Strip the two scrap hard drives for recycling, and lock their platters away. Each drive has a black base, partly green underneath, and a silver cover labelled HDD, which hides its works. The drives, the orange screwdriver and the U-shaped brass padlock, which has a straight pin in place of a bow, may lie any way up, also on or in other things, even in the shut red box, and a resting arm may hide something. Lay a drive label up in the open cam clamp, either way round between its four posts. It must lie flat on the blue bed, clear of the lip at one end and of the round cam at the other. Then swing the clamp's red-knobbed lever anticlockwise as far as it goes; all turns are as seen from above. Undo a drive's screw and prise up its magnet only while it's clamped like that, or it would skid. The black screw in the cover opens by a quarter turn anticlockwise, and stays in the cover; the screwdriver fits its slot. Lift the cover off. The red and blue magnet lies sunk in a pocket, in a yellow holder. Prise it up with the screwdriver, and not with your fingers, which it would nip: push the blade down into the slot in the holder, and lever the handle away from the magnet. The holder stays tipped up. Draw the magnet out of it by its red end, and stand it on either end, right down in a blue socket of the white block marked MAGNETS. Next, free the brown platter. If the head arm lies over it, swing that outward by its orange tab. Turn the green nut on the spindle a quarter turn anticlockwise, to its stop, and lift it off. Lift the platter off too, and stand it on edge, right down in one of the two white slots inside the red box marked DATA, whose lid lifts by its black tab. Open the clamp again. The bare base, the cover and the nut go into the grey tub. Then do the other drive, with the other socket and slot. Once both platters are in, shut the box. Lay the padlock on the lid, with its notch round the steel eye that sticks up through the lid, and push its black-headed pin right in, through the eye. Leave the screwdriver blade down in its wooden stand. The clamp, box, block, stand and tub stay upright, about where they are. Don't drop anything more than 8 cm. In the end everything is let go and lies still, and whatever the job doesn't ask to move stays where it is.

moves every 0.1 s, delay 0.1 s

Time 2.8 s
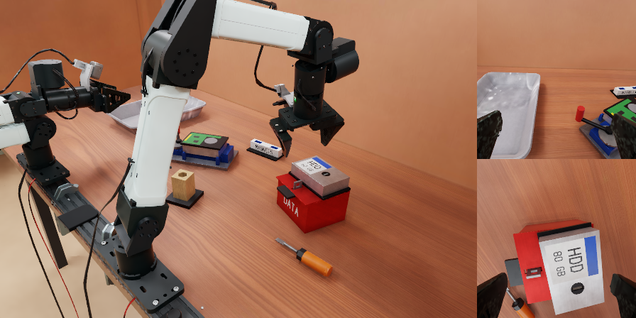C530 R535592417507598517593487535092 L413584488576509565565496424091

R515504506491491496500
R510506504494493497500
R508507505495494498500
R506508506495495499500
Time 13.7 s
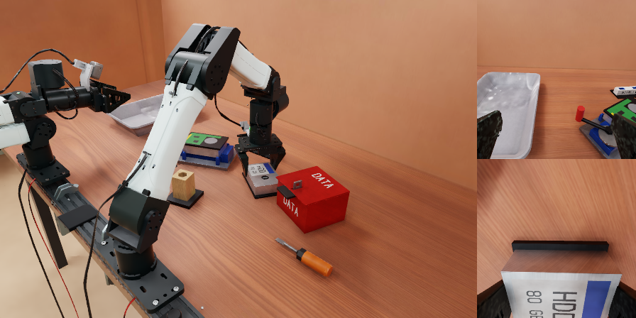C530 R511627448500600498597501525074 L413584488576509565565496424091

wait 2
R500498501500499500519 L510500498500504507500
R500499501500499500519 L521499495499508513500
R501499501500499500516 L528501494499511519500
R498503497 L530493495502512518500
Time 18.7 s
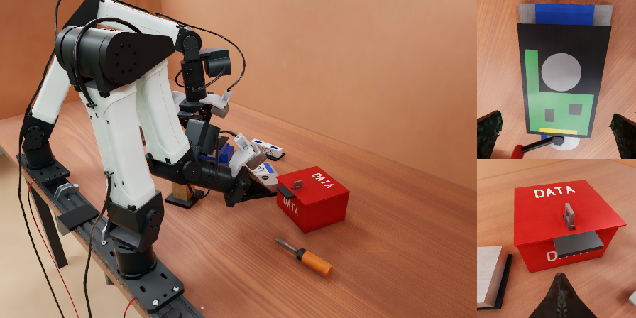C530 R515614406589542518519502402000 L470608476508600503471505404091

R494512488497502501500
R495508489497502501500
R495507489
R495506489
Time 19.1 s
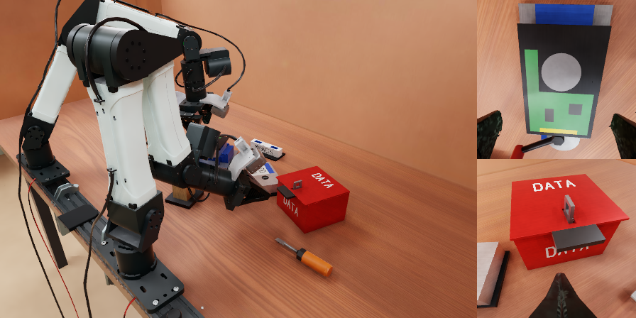C530 R514616405589543517519501402000 L470608476508600503471505404091

R495506489
R495506489
R496505491
R497503495
R499501497
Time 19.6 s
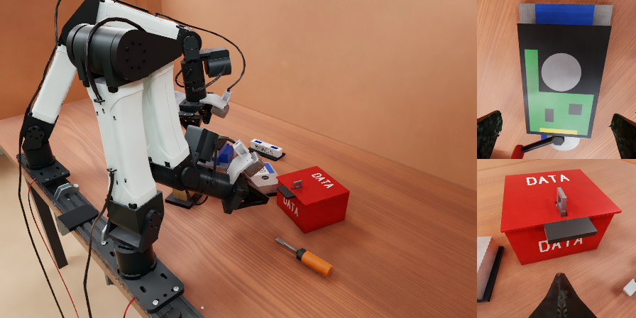C530 R513617403589544516517500402000 L470608476508600503471505404091

hold
hold
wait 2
R510503506502500498500
R521506513504500497500
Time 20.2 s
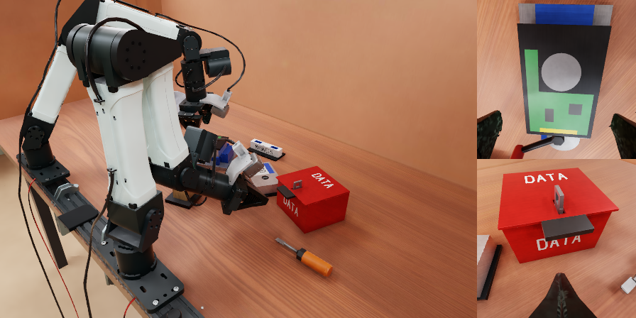C530 R514617404590541516517502401000 L470608476508600503471505404091

R525507511
R528501512
R526480515503497498500
R523466517504496496500
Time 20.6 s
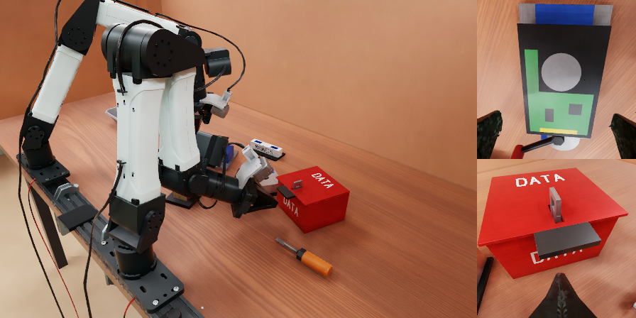C530 R521619404590542513514501401000 L470608476508600503471505404091

R518456516505496496500
R516452516506497495500
R515449515507498495500
R517445516507498494500
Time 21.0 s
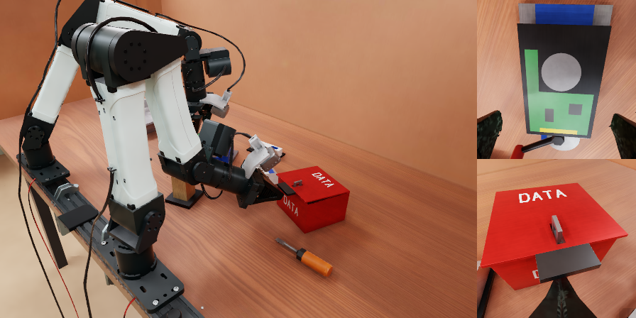C530 R522613404588545514516498401000 L470608476508600503471505404091

R521440517508498493500
R524437518508499493500
R530435521508499493500
R533434522508498493500
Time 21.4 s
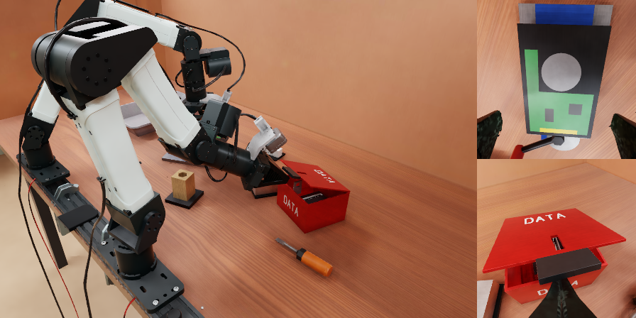C530 R526601406589544513515499401000 L470608476508600503471505404091

R538446524505497495500
R541458525503497497500
R543466526502497498500
R544472526501496498500
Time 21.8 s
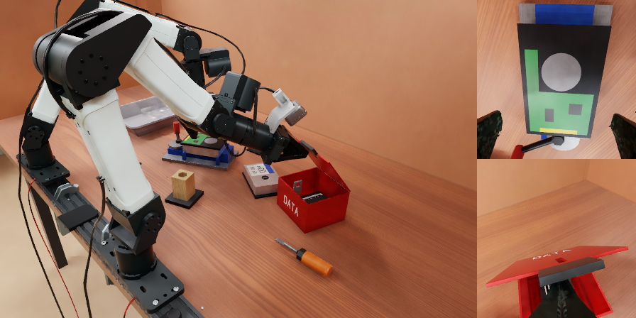C530 R537590411589543513514500401000 L470608476508600503471505404091

R533474521502496497500
R534476522503496497500
R536479522503496498500
R534480520503497497500
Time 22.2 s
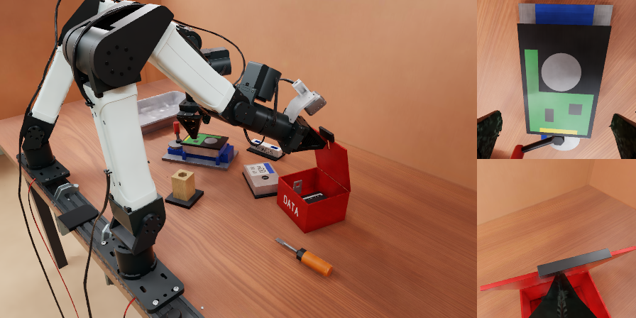C530 R547587416590543512514500401000 L470608476508600503471505404091

R531484519503496497500
R528486518502496497500
R528488517502496498500
R521487514503496498500
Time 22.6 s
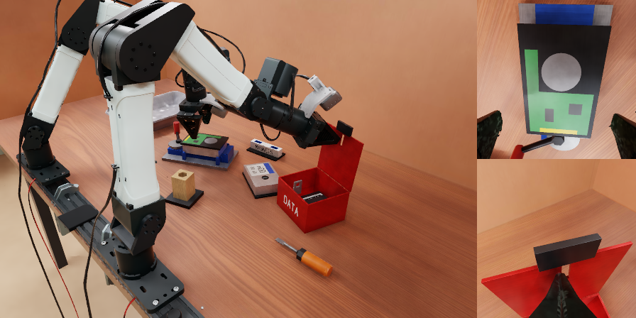C530 R554587419590543512514500401000 L470608476508600503471505404091

R518490512502497498500
R516493511502497498500
R516495510502497498500
R514496509501497499500
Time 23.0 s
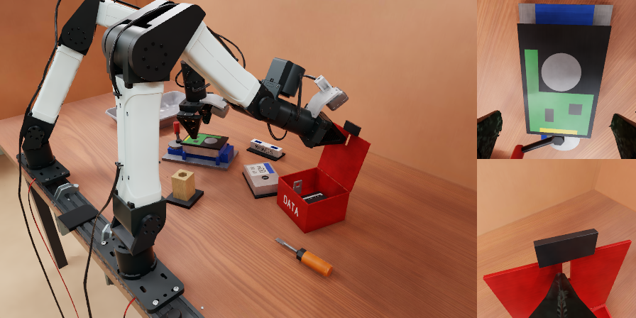C530 R557589421589543513514500401000 L470608476508600503471505404091

R514496508501497499500
R514496508501497499500
R514498508501497500500
R513496507501497499500
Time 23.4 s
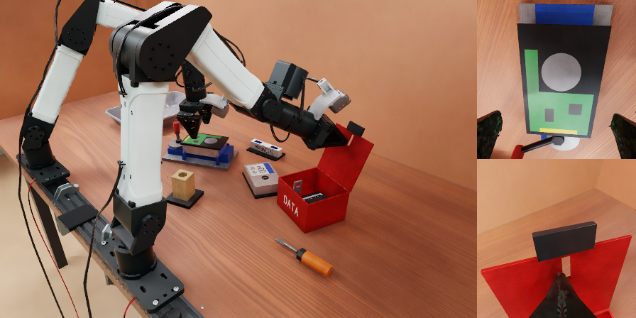C530 R558590422589544512514499401000 L470608476508600503471505404091

R511493507502497499500
R510492506502497498500
R510491506502497498500
R510491506502497498500
R509491506502497498500
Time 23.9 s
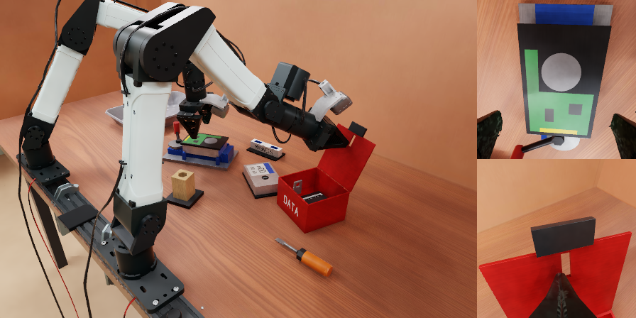C530 R559591422589544513515499401000 L470608476508600503471505404091

R508491506502498498500
R505492504
R503495503
R501498501
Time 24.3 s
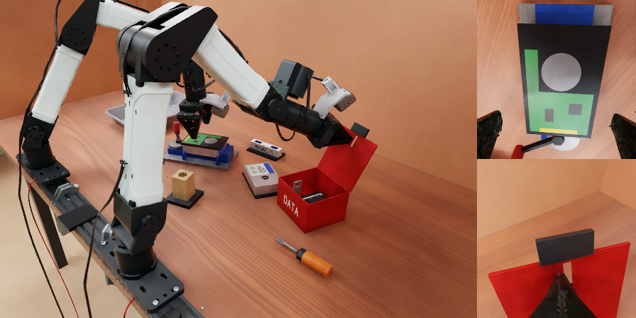C530 R561589423589543515517500401000 L470608476508600503471505404091

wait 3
L499508501499500502500
L498515501498500504500
L498520501498500505500
L498517501498500504500
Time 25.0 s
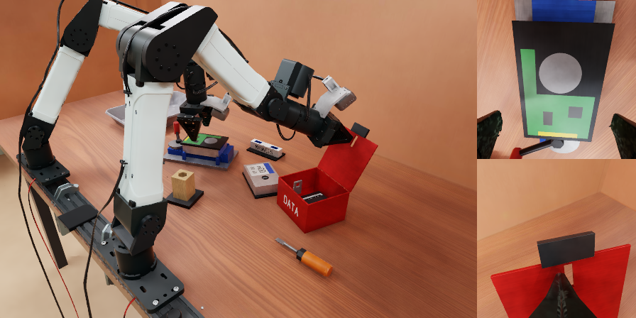C530 R561589423589543515517500401000 L469612476504600502471503404091

L499512502
L500508502499500501500
L499509501
L499512500
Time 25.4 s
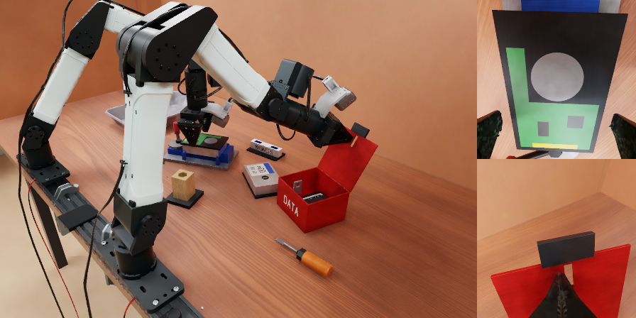C530 R561589423589543515517500401000 L468615476501600502471502404091

L499512500499501501500
L497513500
L496513500
L495510500
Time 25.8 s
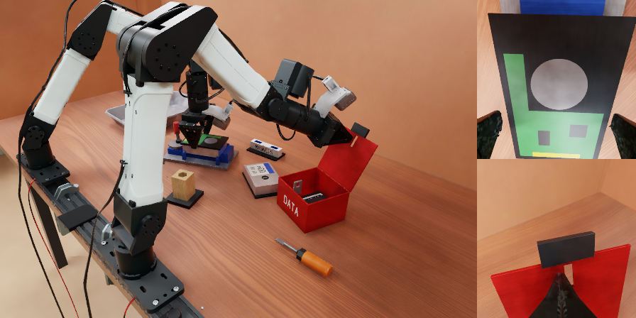C530 R561589423589543515517500401000 L469616476502600502471502404091

L494509500499500503500
L494509499499500503500
L495509500
L495507500
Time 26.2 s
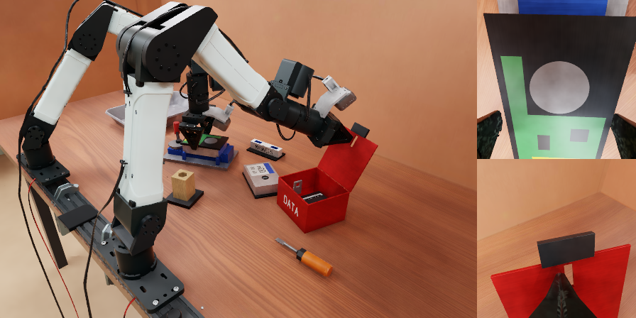C530 R561589423589543515517500401000 L469617476501600502471502404091

L495505500
L496504499
L498503499
L499502500
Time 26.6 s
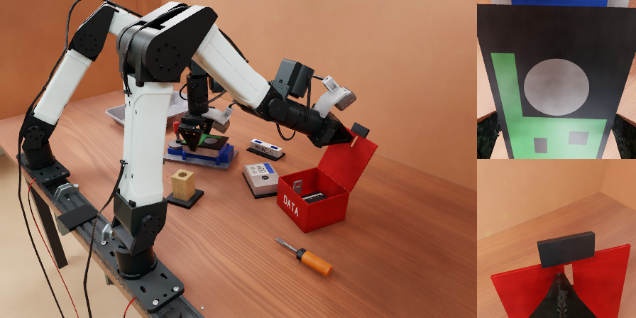C530 R561589423589543515517500401000 L468618476499600501471501404091

hold
L499501500499500500460
L500500500499500500460
L500500499499500500460
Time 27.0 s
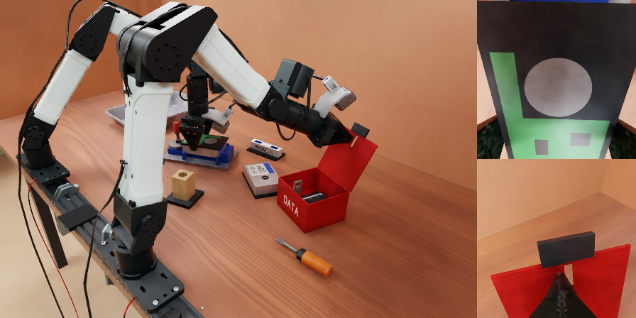C530 R561589423589543515517500401000 L468619476499600501471501404078

L500500499499500500460
L500500499499500500460
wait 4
R483485494501499499500 L505486501501500496490
R467468488503499497500 L509472502502500492490
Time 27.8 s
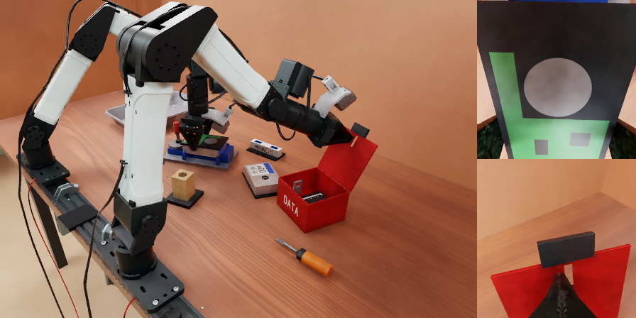C530 R561589423589543516517500401000 L468619476499600501470501405078

R456468490504492495500 L510458502502500491490
R454474497504486493500 L511444503502500491490
R464494502501486496500 L513442504502500490490
R464509508498482497500 L512443502501503484490
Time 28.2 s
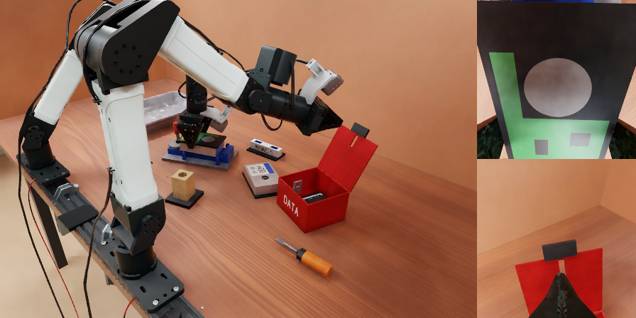C530 R551577420591534524524505403000 L466615475495600499471498404078

R462509512499478496500 L505447500500506481490
R458507513499475494500 L500449499499509476490
R458504514499473493500 L499453498498511473490
R456506515499472493540 L499458496497512472490
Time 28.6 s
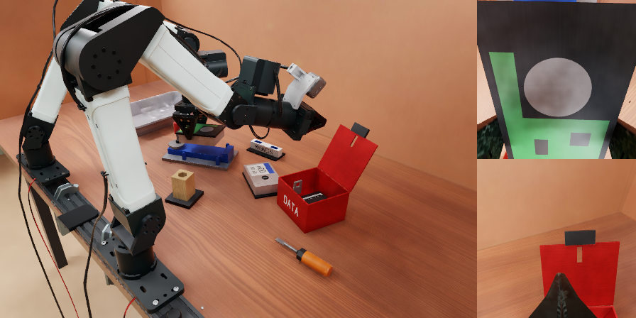C530 R542577423586527543544504410000 L466608475512599496464500407078

R455507516498471494540 L497461493496514472490
R455507515499471494540 L498461492495514471490
R454506516499471493540 L499460491495515471490
R454507515500471493540 L500459491495515470490
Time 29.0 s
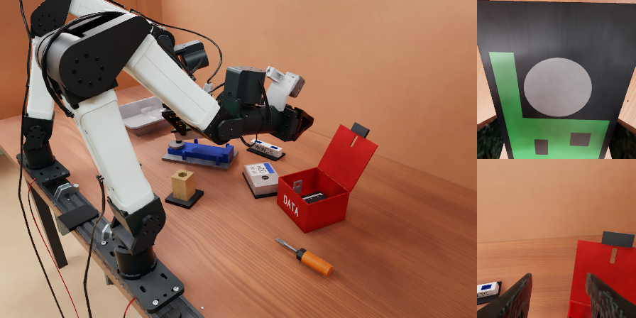C530 R530577430571518568569501428075 L463605473535593486453505412078

R454508513499471492523 L501458489495516470490
R455515512498472494508 L501458488495516470490
R455521513497472496500 L501458487495516469490
R455520512498472496500 L501457487495517468490
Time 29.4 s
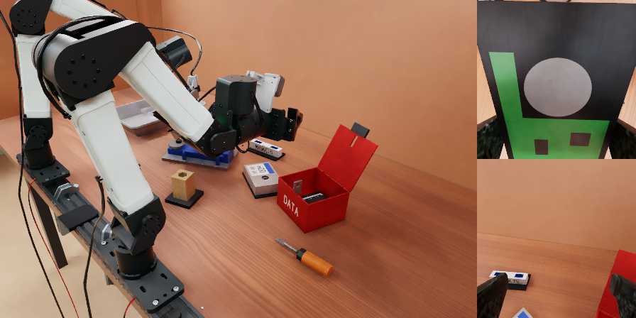C530 R520577434554511584584495446091 L461602472551583477446510417078

R455520511498472496500 L499457486495517468490
R453517510498471496500 L499456486495517468490
R451515511499471495500 L499456485495517468490
R451514510499471495500 L499455484495518468490
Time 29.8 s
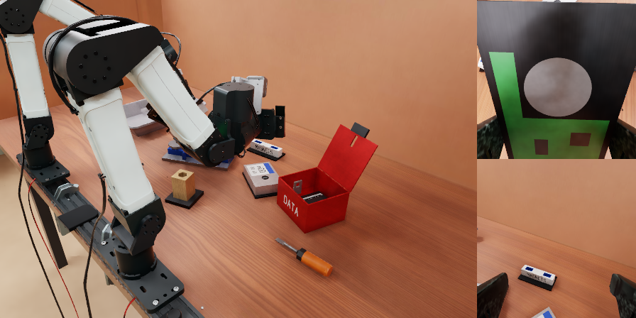C530 R510577439530506595595489471091 L459599470565567465439519423078

R451515509499471495500 L497455484494518467490
R450514508499471495500 L496460484493518468490
R450512508500471494500 L495466484491518470490
R449510508500471494500 L494464483491518470490
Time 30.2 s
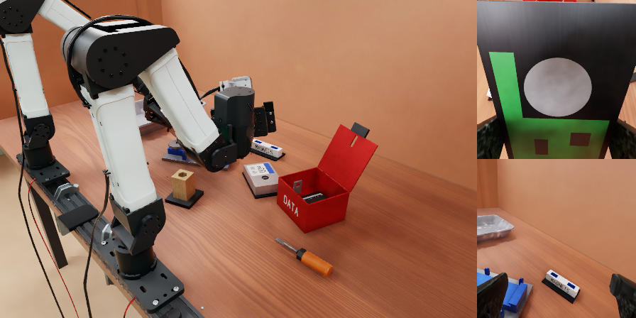C530 R498579443502503600598481499091 L458595468575545451436531430078

R450508509501470494500 L493464483491518470490
R452504509502471493500 L494469485493515478490
R453501510502471492500 L495474488494511485490
R454500509503471492500 L497477492497508489490
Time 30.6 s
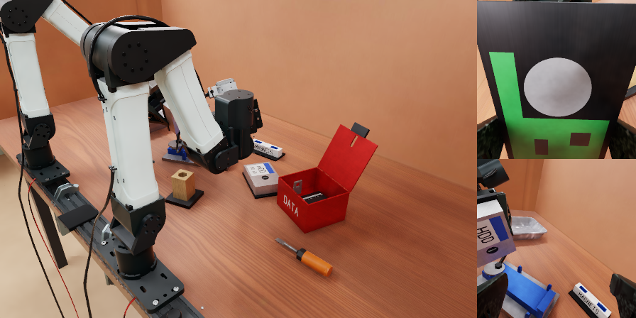C530 R487580447478502597594475522091 L457592466575531442434538434078

R455500508503471492500 L498479495498505491490
R457502506502473493500 L499480496499504492490
R461501504502476493500 L499481496499504493490
R467502503502480494500 L499483497499503494490
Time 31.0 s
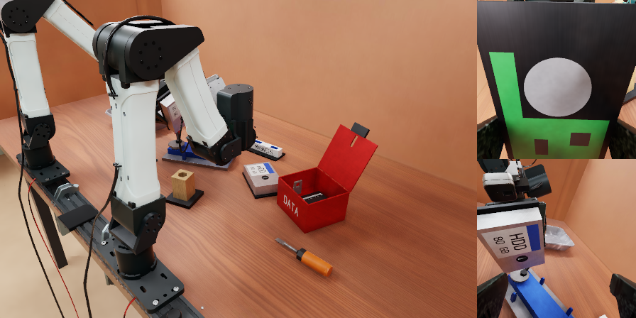C530 R476579450453501588583467545091 L456590465575527439434539436078

R476502500502486496500 L500485498500502495490
R479503500501488497500 L501487500501501496490
R481503500500489498500 L501490500502500497490
R481502501501489498500 L502493501
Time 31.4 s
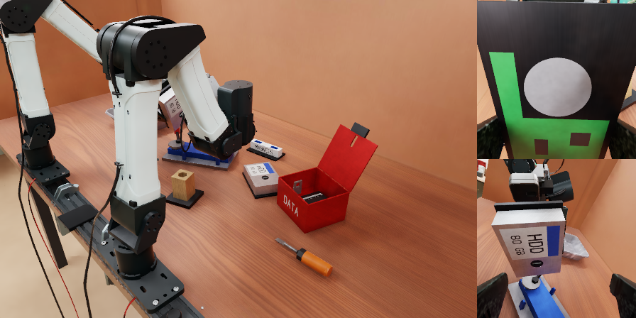C530 R471579452443502582576463554091 L456587464575524438434541437078

R482502500501490498500 L502497501
R483502500500491498500
R483501500500491498500
R484500500502491497500
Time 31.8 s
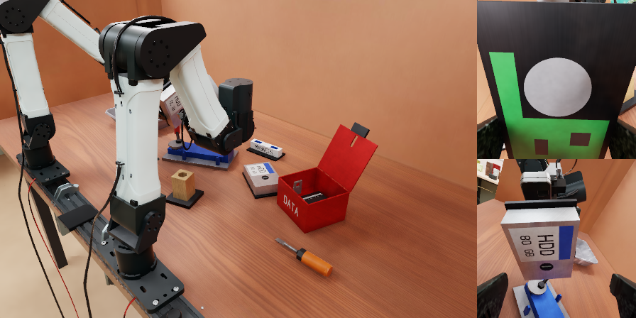C530 R468579452437503577571462559091 L456586464575523438435542437078

R486500499502493498500
R489502498500495499500
R491503498499497500500
R492502498
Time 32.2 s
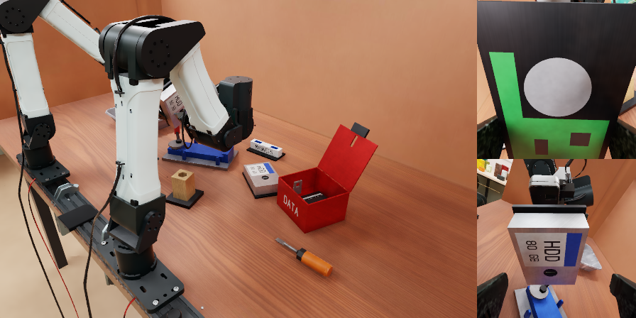C530 R466579453434503575568459561091 L456586464575524438435541437078

R492500498
R492501498
R494500498
R496500498
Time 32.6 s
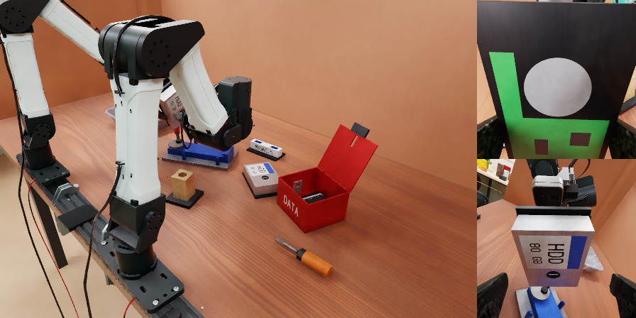C530 R465579453433503574567459562091 L456587464575524439435541436078

R497500498
R498500498
R499500498
R499500498
R499500498
R499500498
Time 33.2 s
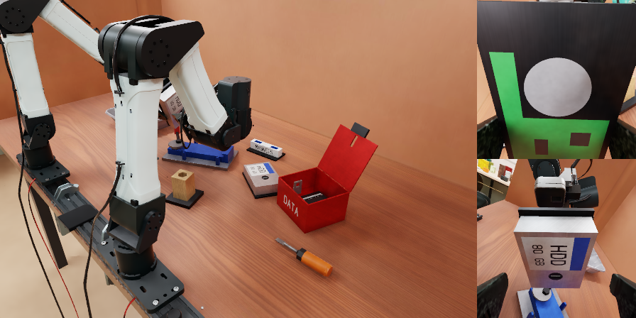C530 R465579453432503573566459563091 L456587465575524439435542436078

hold
R499502499
R500501499
hold
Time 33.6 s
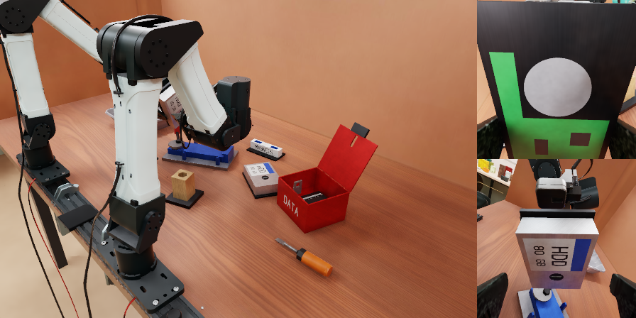C530 R465579452432503573566459563091 L456587465575524439435542436078

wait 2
R497501503501500501500
R494501506
R491505510499500504500
R492509512497501505500
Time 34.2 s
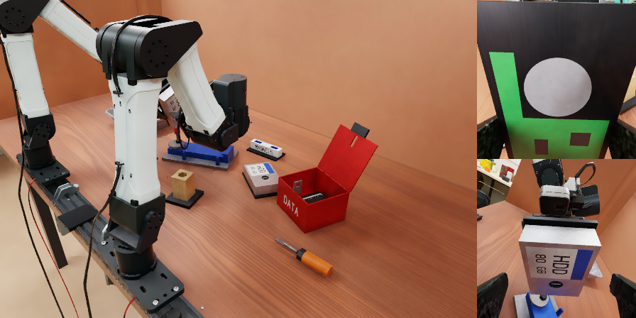C530 R462577453430500572563453562091 L456586465575524439435542436078

R493512514495502506500
R495510515495503506500
R496508515496503505500
R498508515496503504500
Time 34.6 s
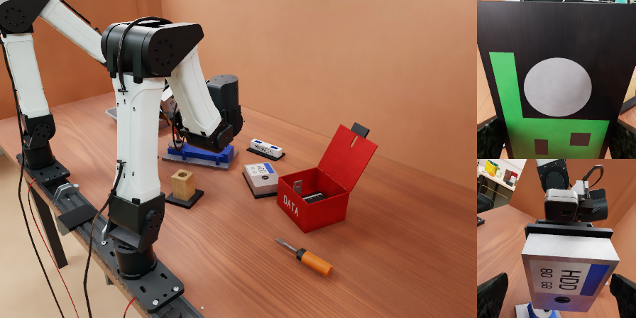C530 R457579455429499570563456564091 L456586465575524439435542436078

R500506515497504503500
R500505515498504502500
R499504515498503502500
R499504516498503502500
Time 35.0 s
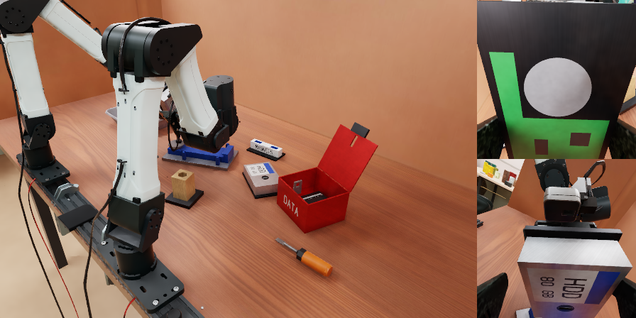C530 R456579457430499571564457563091 L456586465575524439435542436078

R500504514498502501500
R502503512
R504502510
R504501510
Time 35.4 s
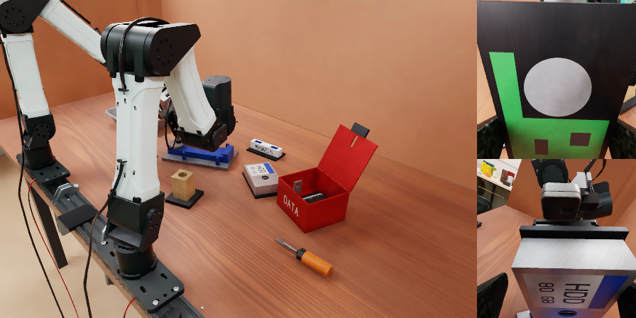C530 R455580458430500572565459564091 L456586465575524439435542437078

R504501509
R503501509
R503501507
R503501506
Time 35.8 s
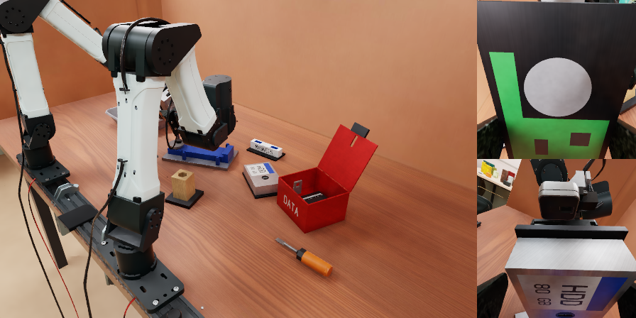C530 R455580459430500572565459564091 L456586465575524439435542437078

R503501504
R502500502
hold
hold
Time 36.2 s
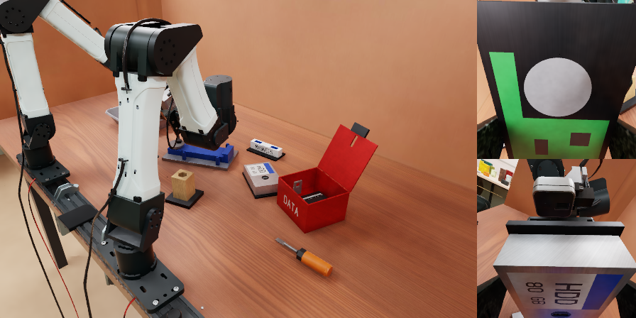C530 R456580460431500572566459563091 L456586465575524439435542437078

hold
R500500500500500500460
R500500500500500500460
R500500499500500500460
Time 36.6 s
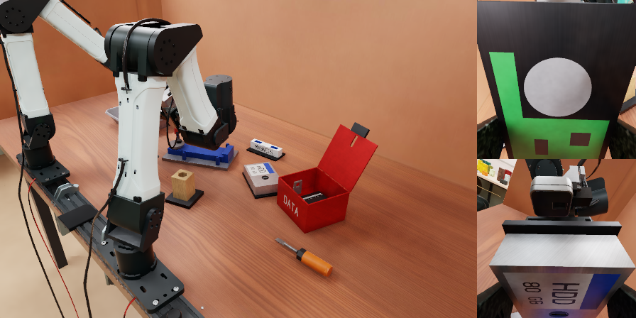C530 R456580461431500573566459562074 L456586465575524439435542437078

R499500499500499501460
R499500499500499501460
hold
hold
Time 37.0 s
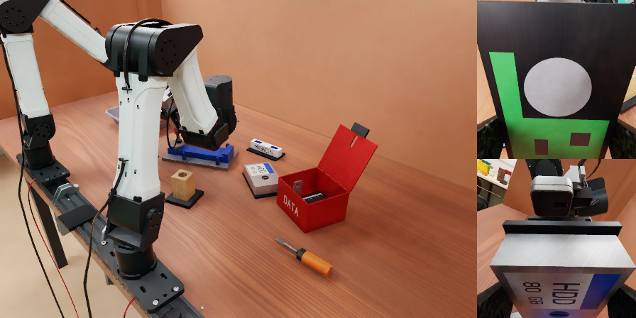C530 R456580461431500573566458562074 L456587465575524439435542437078

hold
hold
L499499500499501500514
L499499500499501500514
